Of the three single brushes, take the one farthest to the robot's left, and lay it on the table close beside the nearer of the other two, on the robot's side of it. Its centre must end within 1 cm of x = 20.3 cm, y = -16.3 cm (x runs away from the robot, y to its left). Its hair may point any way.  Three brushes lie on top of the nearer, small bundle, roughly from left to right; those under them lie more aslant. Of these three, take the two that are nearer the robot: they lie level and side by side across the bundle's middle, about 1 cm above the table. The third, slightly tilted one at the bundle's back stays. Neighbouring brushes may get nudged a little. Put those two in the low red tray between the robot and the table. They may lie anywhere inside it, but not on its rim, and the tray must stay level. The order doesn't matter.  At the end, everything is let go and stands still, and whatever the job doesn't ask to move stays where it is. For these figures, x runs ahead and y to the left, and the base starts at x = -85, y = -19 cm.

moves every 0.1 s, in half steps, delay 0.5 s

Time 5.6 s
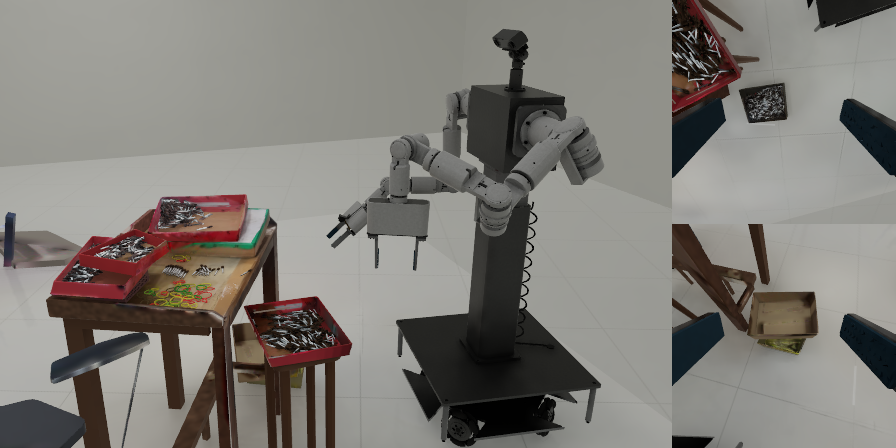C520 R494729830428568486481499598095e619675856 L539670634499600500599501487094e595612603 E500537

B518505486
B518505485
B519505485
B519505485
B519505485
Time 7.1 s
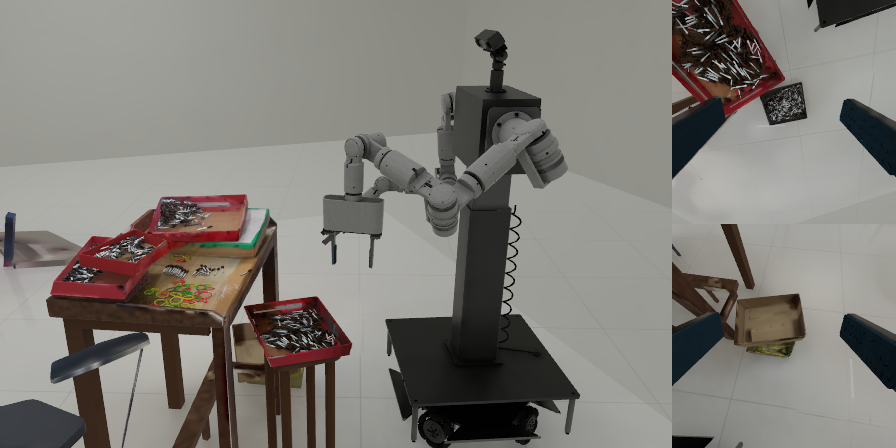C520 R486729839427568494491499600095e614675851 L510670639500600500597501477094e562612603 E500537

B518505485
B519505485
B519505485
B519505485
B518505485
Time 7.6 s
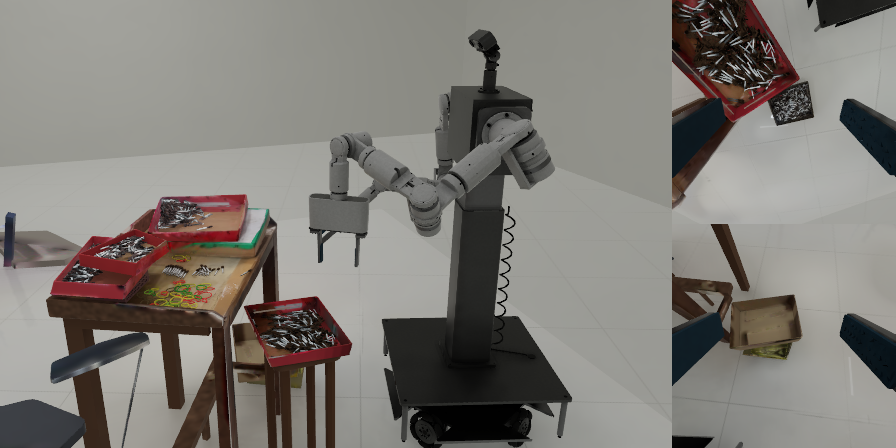C520 R483729842426568497495499600095e611675849 L500670642500600500596501473094e551612603 E500537

B518504485
B518504486
B519504486
B519504485
B519504485
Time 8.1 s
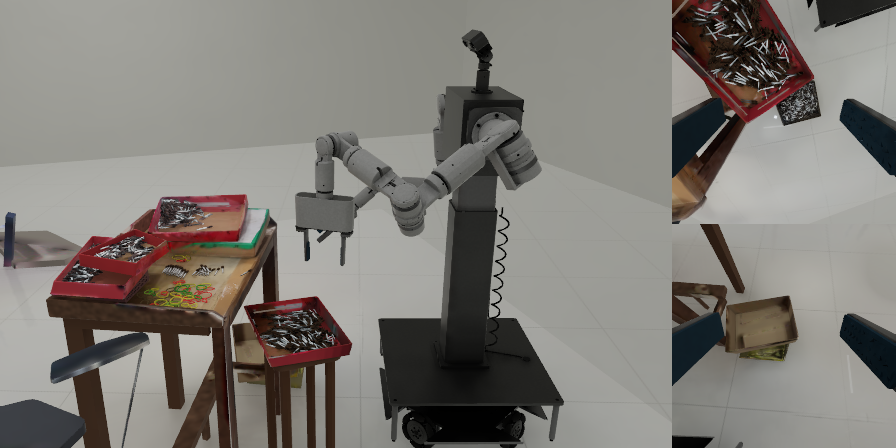C520 R481729845426568499499499600095e609675848 L491670644500600500595501470094e540612604 E500537

B519504485
B519504485
B519504485
B519504485
B519503485
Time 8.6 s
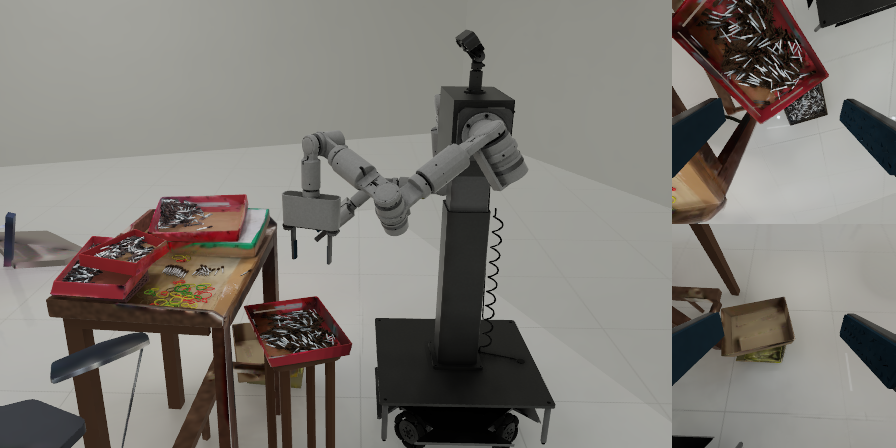C520 R479729848426568502502499600095e607675846 L482670647500600500594501467094e530612605 E500537

B518503485
B518504485
B518504486
B519504486
B519504485
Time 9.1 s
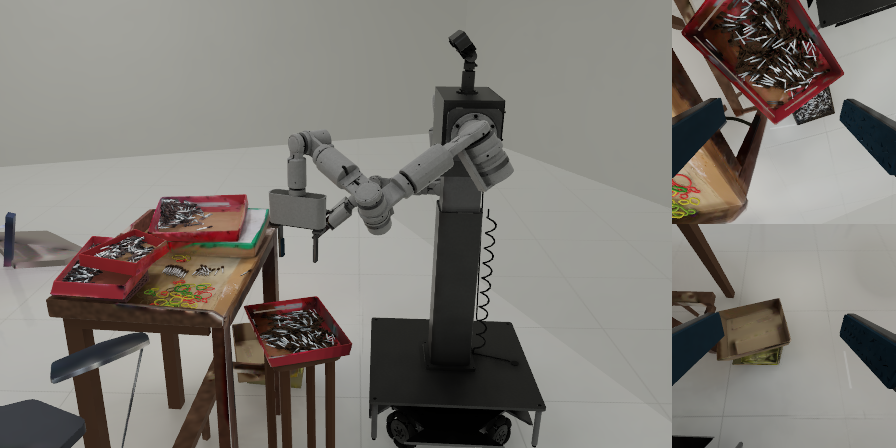C520 R477729852426568505506499600095e605675845 L472670650500600500593501463094e519612607 E500537

B519504485
B519504485
B519504485
B519504485
B519504485
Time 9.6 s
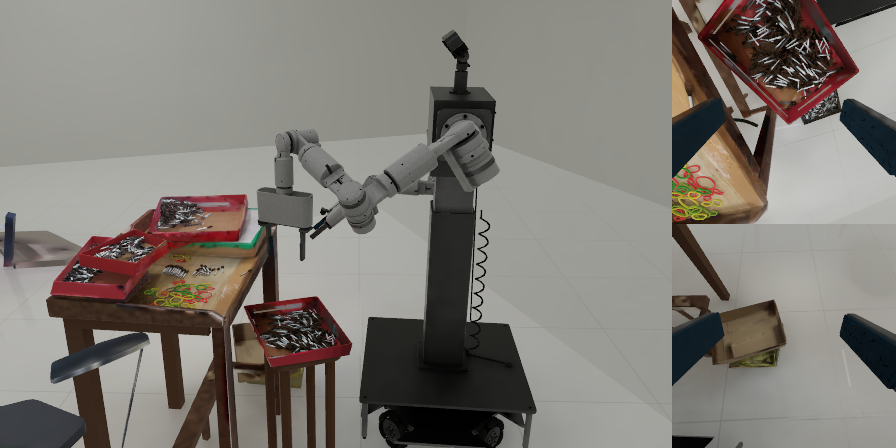C520 R475729855427568507509499600095e603675844 L463670654500600500592501460094e508612609 E500537

B519504485
B519504485
B519504486
B518504485
B518504485
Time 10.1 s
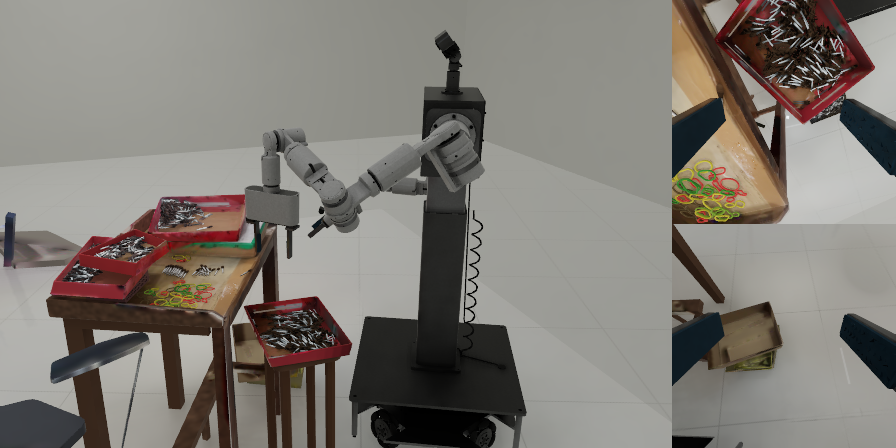C520 R473729859427568510513499599095e600675843 L454670658500600500590501457094e497612611 E500537

B518504485
B519504485
B519504485
B519504485
B519504485
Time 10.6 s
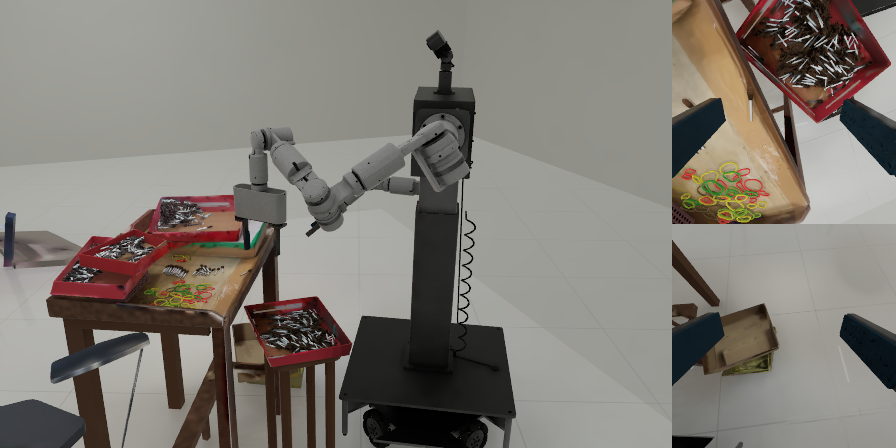C520 R471729862427568513516499599095e598675842 L445670663500600501589501453094e487612614 E500537

B514503490
B509502494
hold
hold
hold
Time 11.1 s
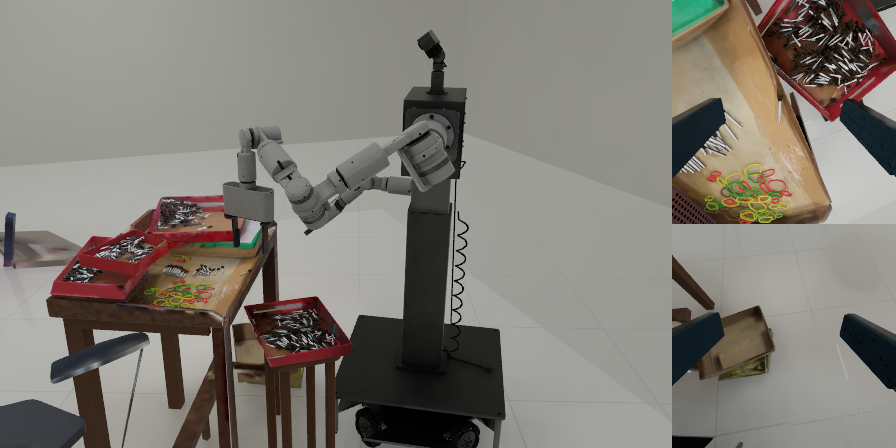C520 R470729866428568515520499598095e596675841 L436670667500600501587501450094e477612617 E500537

hold
L500508492500500500460
L501518485500500500460
L500522484500500500460
L502520483500502500460
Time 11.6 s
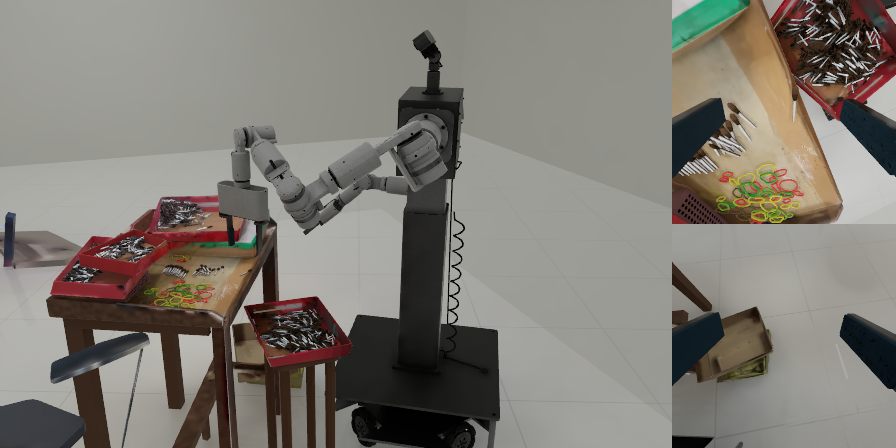C520 R470729867428568516521499598095e595675841 L434670669500600501586501449094e473612618 E500537

L503518485500502500468
L501516485500500500482
L499514488500500500494
L501508494
L501510496e506514499
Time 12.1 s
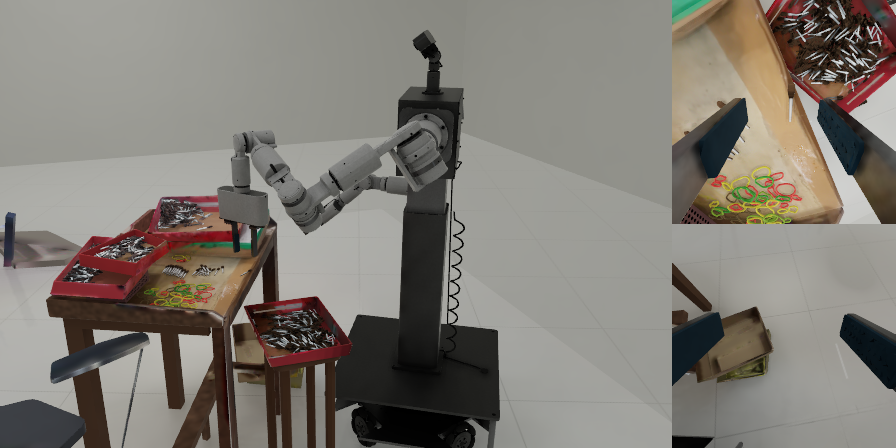C520 R470729867428568516521499598095e595675841 L434675666500600500586500449043e474614616 E500537

L501514496e506516499
L501514496
L499510496
L499510496
L501510496
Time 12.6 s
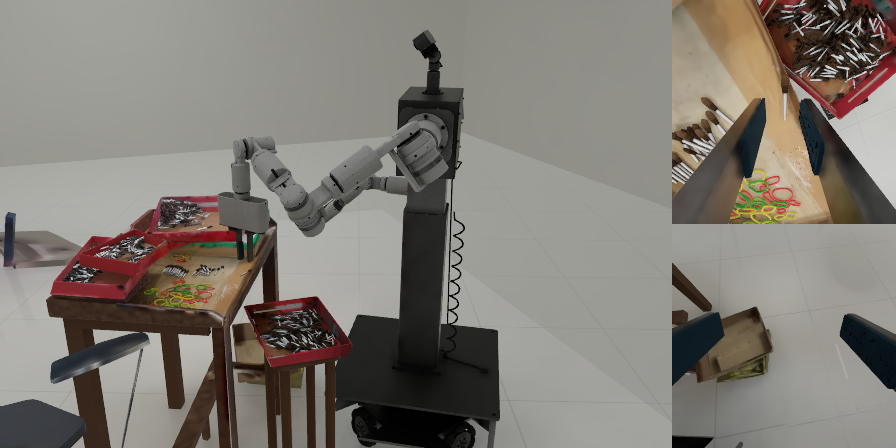C520 R470729867428568516521499598095e595675841 L434678663500600500586500449026e476616613 E500537

L501508496
L499508496
L500506498
L500506498
L500504498
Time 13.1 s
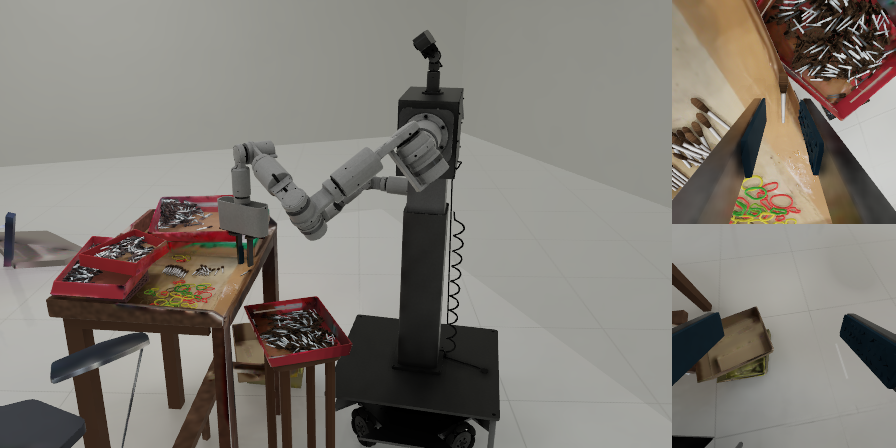C520 R470729867428568516521499598095e595675841 L435681662500600500586500448026e477618613 E500537

L500504500
L500504500
L500504500
L500506500
L500506500
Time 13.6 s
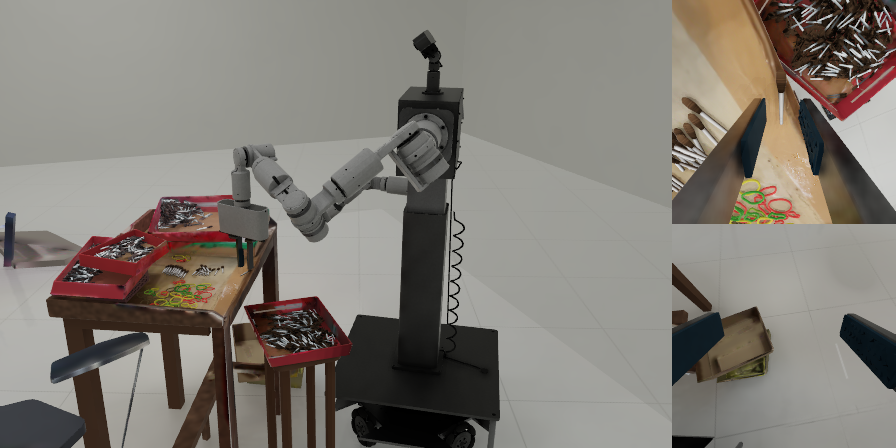C520 R470729867428568516521499598095e595675841 L435682661500600500586500448026e477619612 E500537

L500506500
L500504500
L500504500
L500506500
L500506500
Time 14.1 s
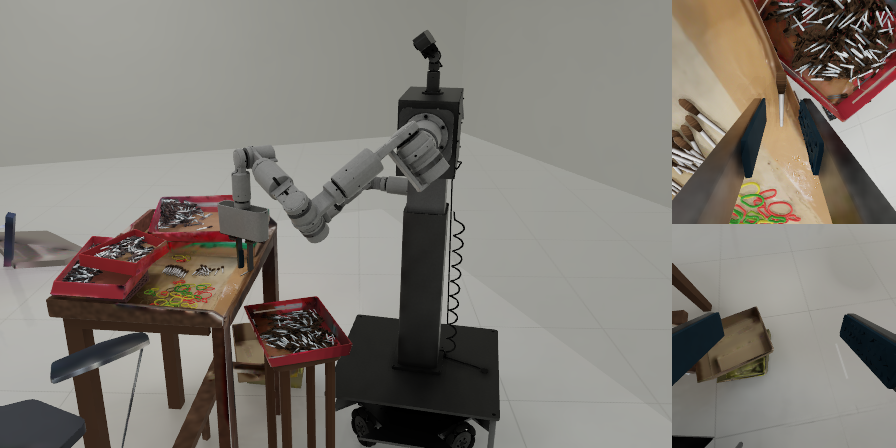C520 R470729867428568516521499598095e595675841 L434684662500600500586500448026e477620612 E500537

L500504500
hold
hold
hold
hold
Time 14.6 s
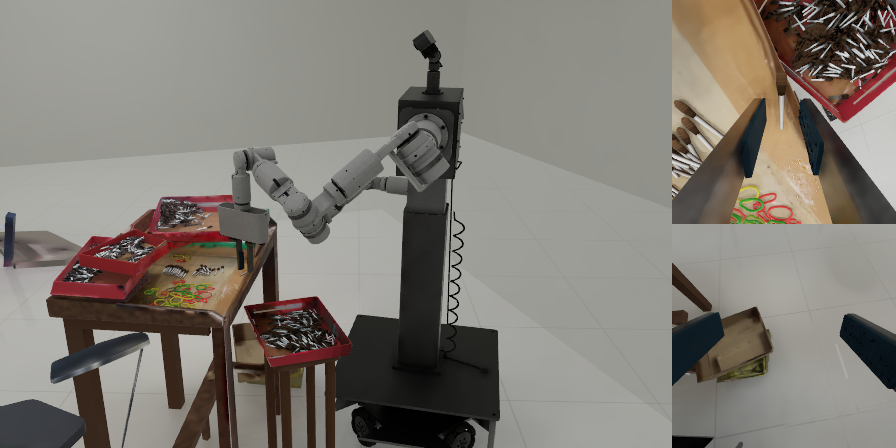C520 R470729867428568516521499598095e595675841 L434685662500600500586500448026e478620612 E500537

L500502500
L498504500
hold
L500504498
L500506498
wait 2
L500504500
L500506500
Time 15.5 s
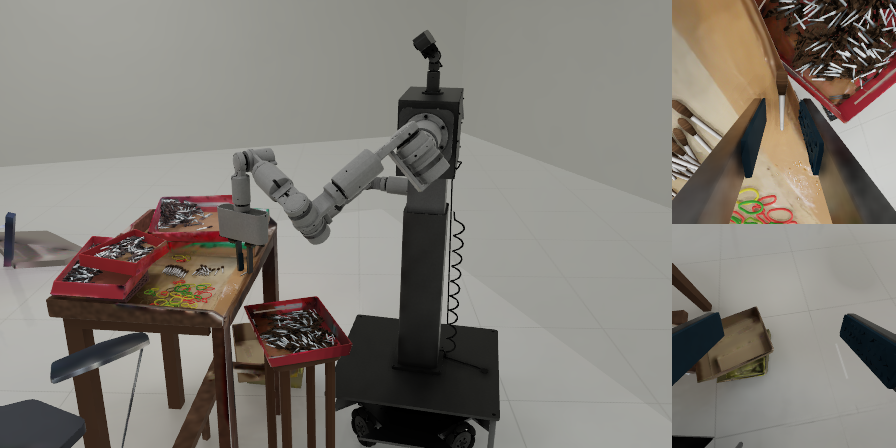C520 R470729867428568516521499598095e595675841 L434686661500600500586500448026e478621612 E500537

L500506500
L500504500
L500504500
L500506500
L500506500
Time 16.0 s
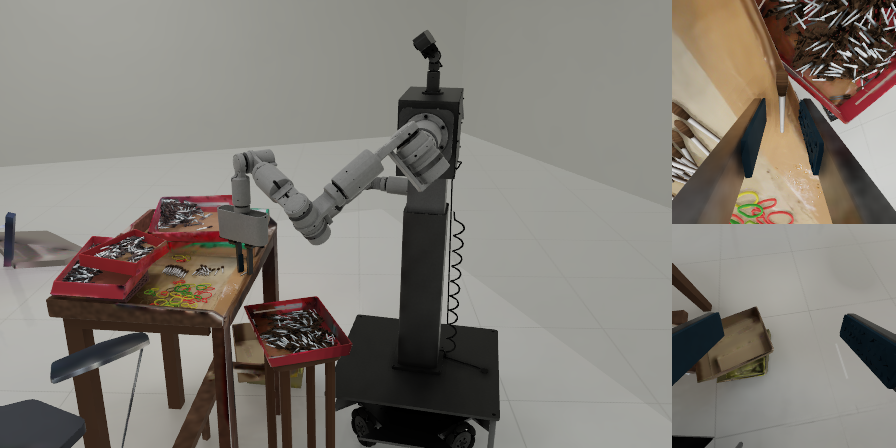C520 R470729867428568516521499598095e595675841 L434687661500600500586500448026e478621612 E500537

L500500500
hold
hold
L502498500
hold
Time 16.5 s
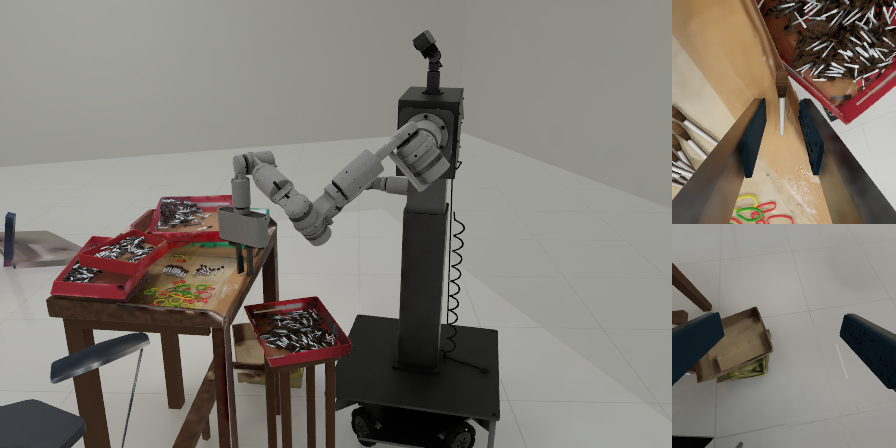C520 R470729867428568516521499598095e595675841 L434688661500600500586500448026e478621612 E500537

hold
L500500500500500500479
L500500500500500500479
L500500500500500500490
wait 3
L498486500
L496472501
L491476504500490500500
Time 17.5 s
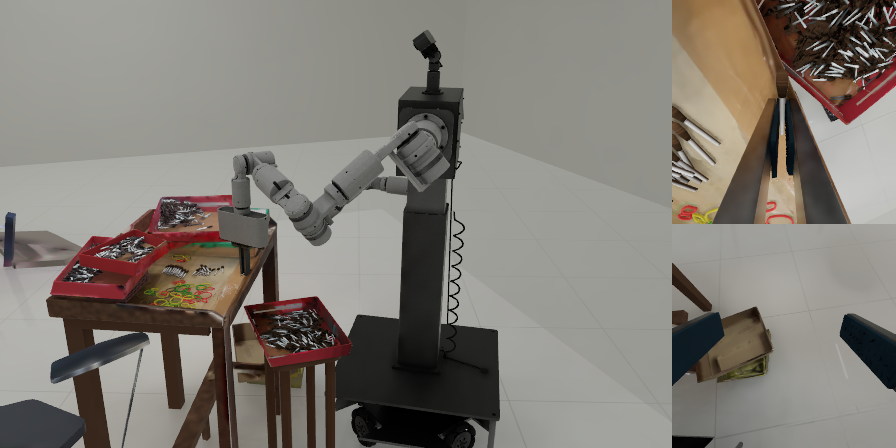C520 R470729867428568516521499598095e595675841 L434688661500600501586500448004e478621612 E500537

L485482506500482500500
L484488504500474500500
L487494505500468500500
L487498505500472500500
L485500506500476500500
L486500503500480500500
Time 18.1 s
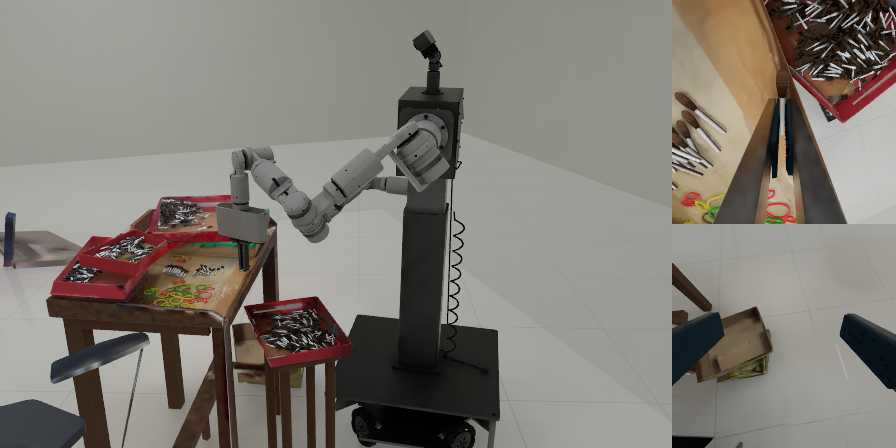C520 R470729867428568516521499598095e595675841 L433683661500600500589500454003e477619613 E500537

L488498503500482500500
L488498503500482500500
L491500504500484500500
L493500504500488500500
L492500502500488500500
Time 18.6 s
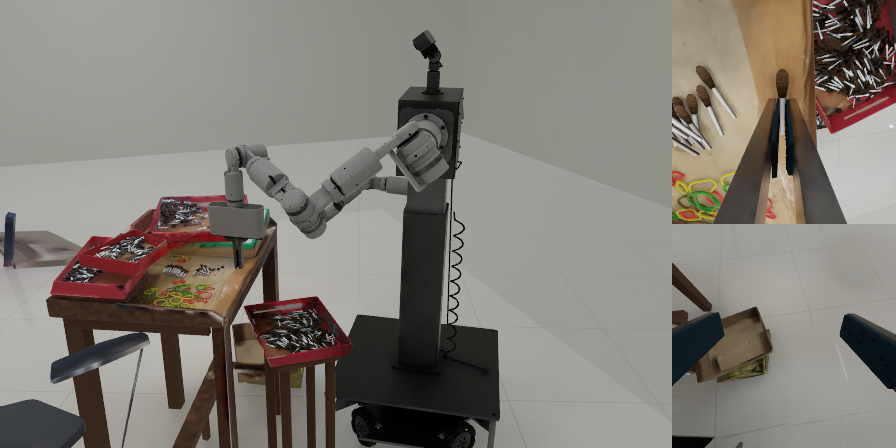C520 R470729867428568516521499598095e595675841 L429683663501600500598499479003e476619617 E500537

L492500502500488500500
L493500504500490502500
L493500504500490502500
L494500501500490500500
L494500501500492500500
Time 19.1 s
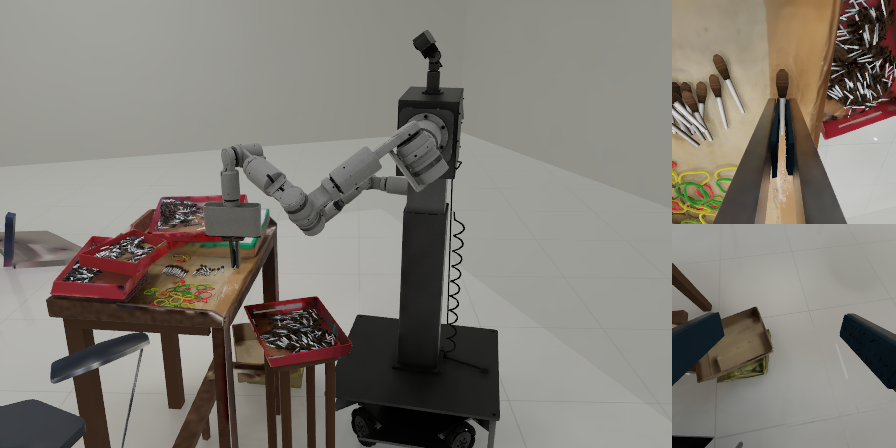C520 R470729867428568516521499598095e595675841 L427683663501600500600499493003e475619620 E500537

L496500501500494500500
L496500501500494500500
L496500501500492500500
L494500501500492500500
L494500501500492500500
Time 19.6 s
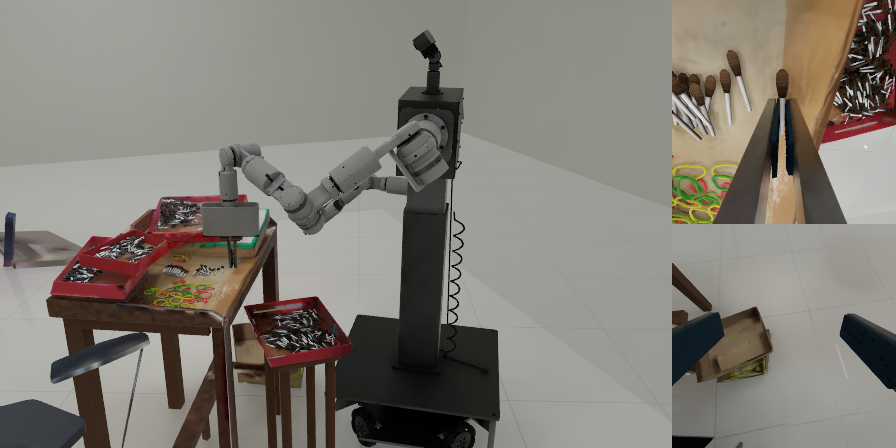C520 R470729867428568516521499598095e595675841 L425683664500600500600500502003e474618621 E500537

L494498501500492500500
L494498501500492500500
L495500503500492500500
L497500503500494500500
L496500501500496500500
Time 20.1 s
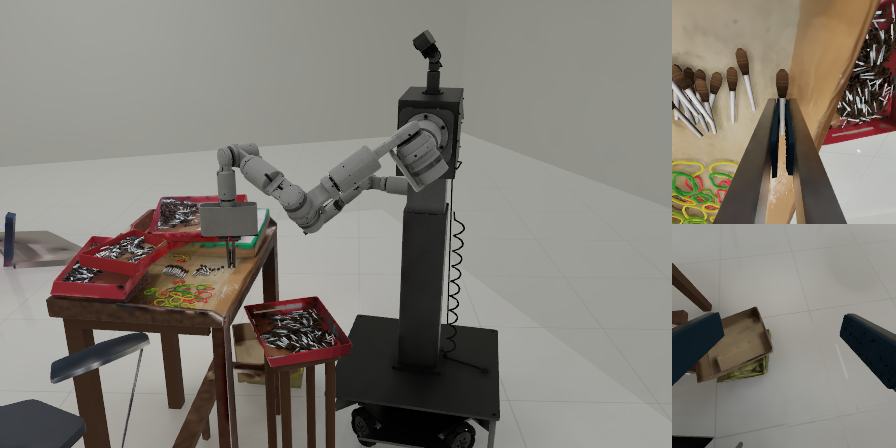C520 R470729867428568516521499598095e595675841 L424683664500600500600500510003e474618622 E500537

hold
hold
hold
hold
L500504500
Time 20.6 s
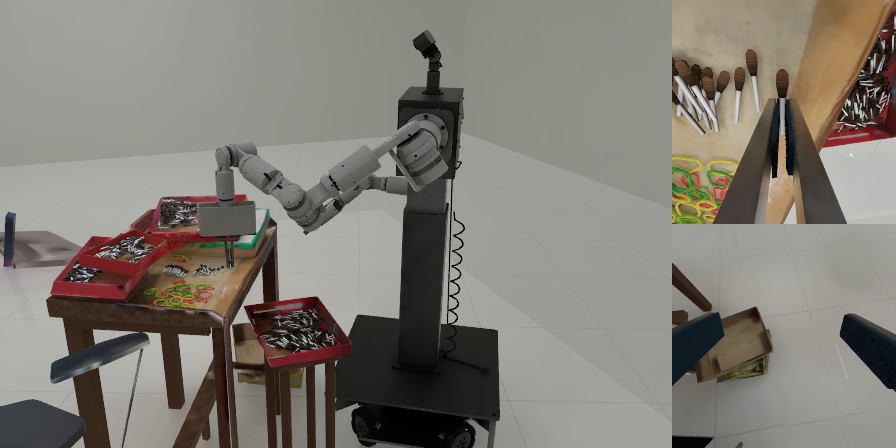C520 R470729867428568516521499598095e595675841 L423683664500600500599500516003e474618624 E500537

L498508500
L498510500500498500500
L498508500
L496506501
L498506500
L500506500500498500500
L498506500
L498506500
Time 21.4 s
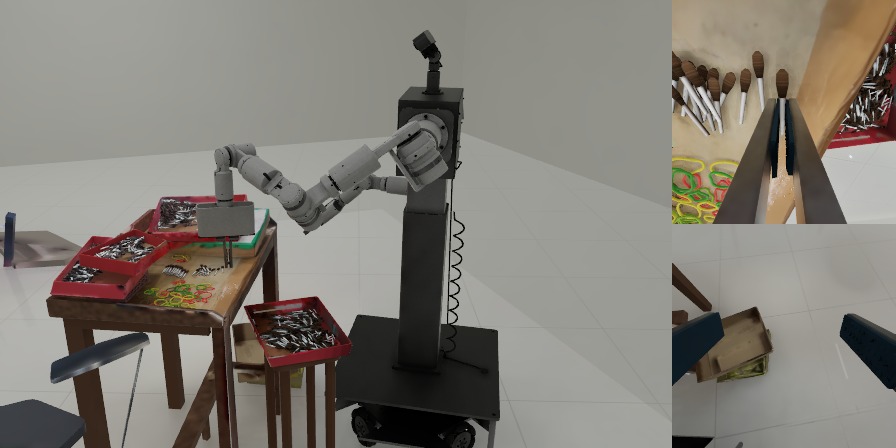C520 R470729867428568516521499598095e595675841 L422683665500600500599500517003e474618624 E500537

L498504500
L500504502
L500504502
L498504500
L498506499
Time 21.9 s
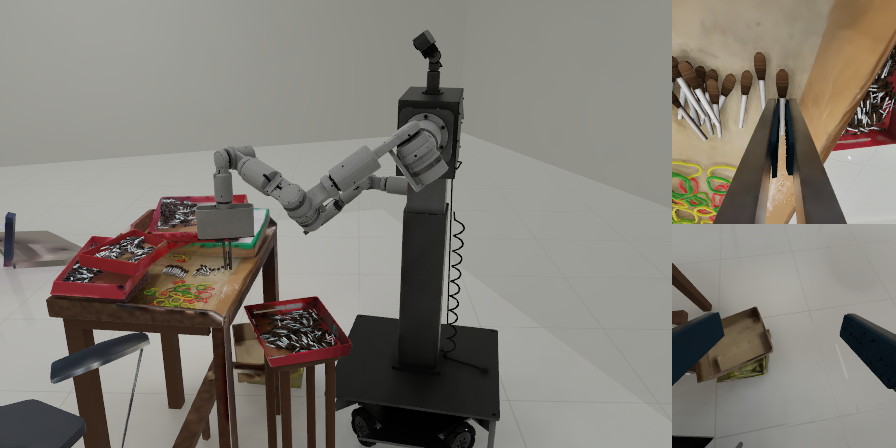C520 R470729867428568516521499598095e595675841 L421685665500600500598500518003e474618625 E500537

L498506499
L498504499
L498504499
hold
hold
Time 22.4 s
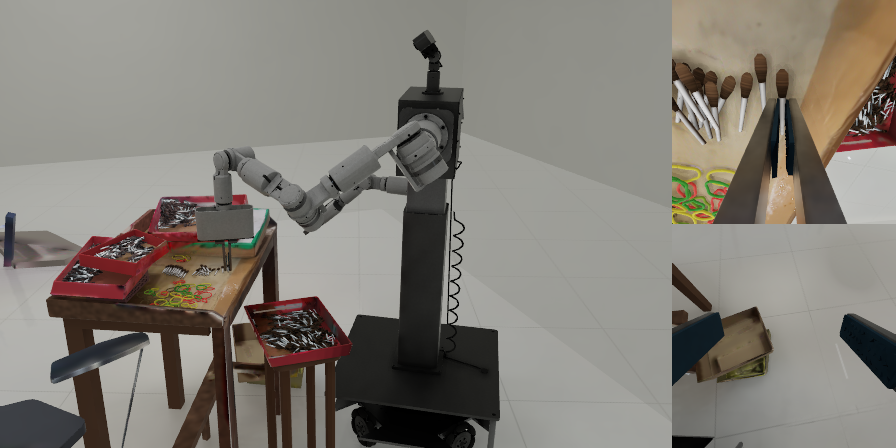C520 R470729867428568516521499598095e595675841 L421686665500600500598500518003e474619625 E500537

hold
hold
hold
L498500500500498500506
L500500500500498500506
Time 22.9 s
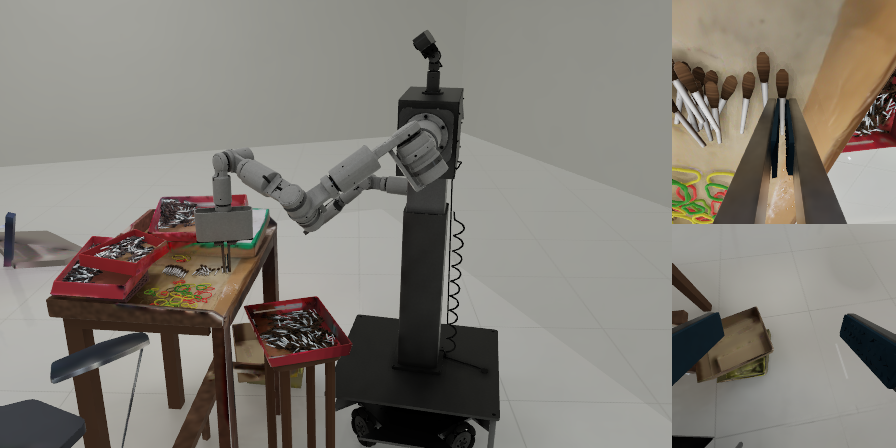C520 R470729867428568516521499598095e595675841 L420687665500600500598500518004e474619625 E500537

hold
hold
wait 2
L500492500
L500482500
L498470500
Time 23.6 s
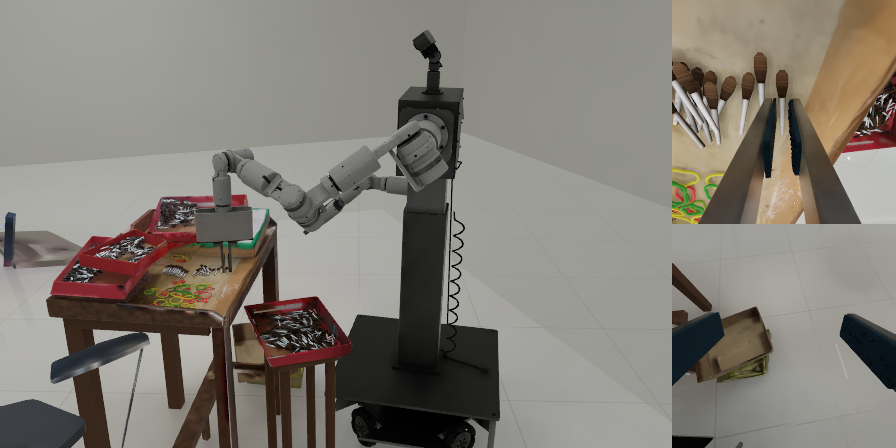C520 R470729867428568516521499598095e595675841 L420687665500600500598500519009e473618625 E500537

L498462500
L500476500
L500494500
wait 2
L487496499499494502509
L477494497499488504509
L473494498499486504500
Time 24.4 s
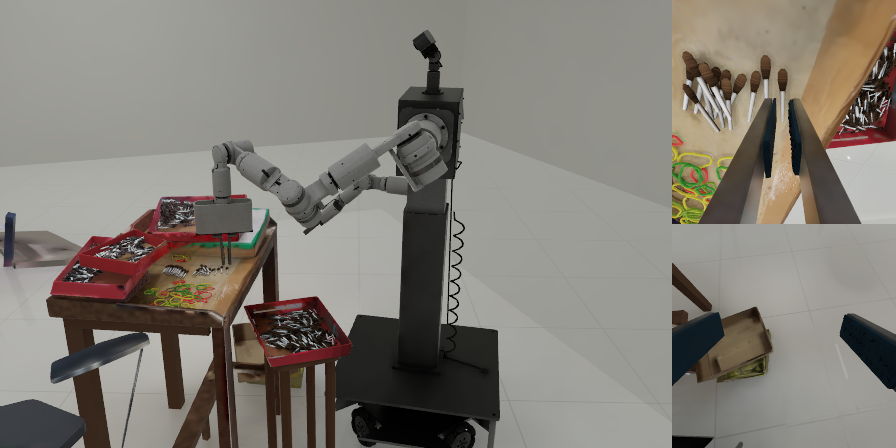C520 R470729867428568516521499598095e595675841 L420681665500600500598500519009e473616626 E500537

L473494498499486504500
L479494499499490504500
L481494498499490504500
L481494498499488504500
L481496498499490504500
L481496498499492502500e498502519
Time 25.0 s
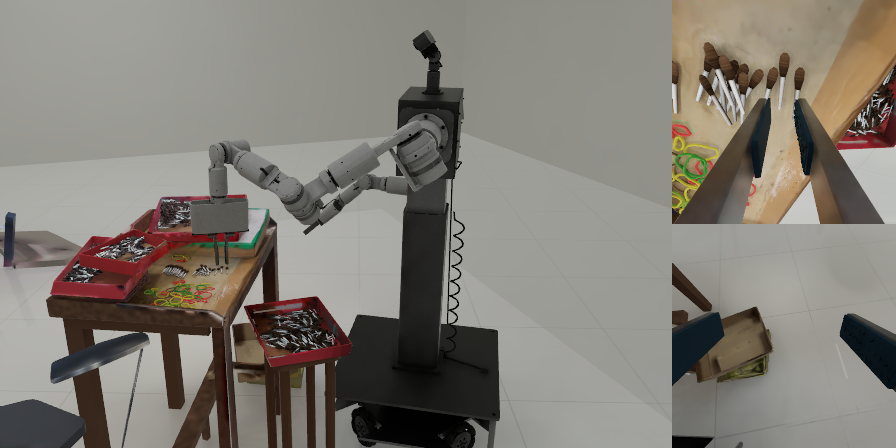C520 R470729867428568516521499598095e595675841 L415680664497600499596503528018e472614627 E500537

L483496498499492502500e499502521
L488496501499492502500
L487496499499494502500
L492498500
L494502499500496502500
